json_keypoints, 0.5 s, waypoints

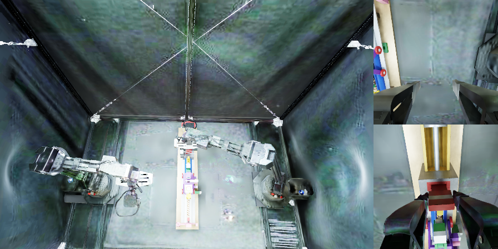R 179 -10 137, 1 0 -100, 1 -100 0, 31. L -16 215 237, 1 -2 -100, -3 100 -2, 50. Camera -208 17 1216, 45 -1 -89, 2 -100 2
{"right": {"points": [177.5, -9.4, 256.9, 178.4, 15.7, 136.8, 178.9, -35.5, 137.0]}, "left": {"points": [-16.7, 218.0, 356.8, -17.1, 250.1, 236.0, -15.0, 180.2, 237.7]}}

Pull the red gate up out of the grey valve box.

{"right": {"points": [178.6, -9.7, 255.9, 178.6, 0.3, 135.9, 178.8, -19.7, 135.9]}, "left": {"points": [-17.3, 217.8, 357.3, -16.9, 250.5, 236.6, -14.6, 180.1, 238.1]}}
